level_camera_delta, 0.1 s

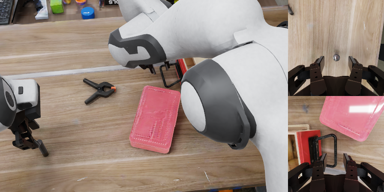R 50 787 668, 25 97 5, -95 26 -18, 35. L -295 761 410, 17 98 3, 21 0 -98, 50. Camera 883, 0 82 58, 100 0 0

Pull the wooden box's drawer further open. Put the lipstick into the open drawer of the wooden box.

R507528502500500500501 L501531500499500501501
